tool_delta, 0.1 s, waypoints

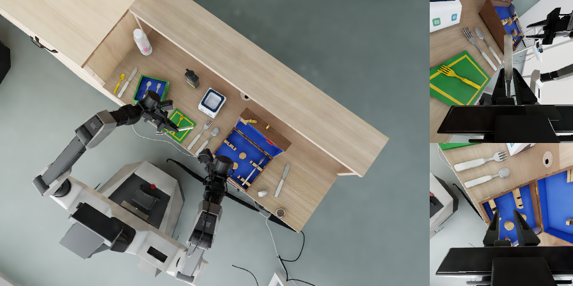R 20 1362 96, 4 82 57, 81 -36 47, 27. L -163 1375 224, 82 39 -42, 0 -73 -68, 15. Camera 1499, 0 99 12, 100 0 0

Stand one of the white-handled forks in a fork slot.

R563479514506516452501 L499500502499500500485
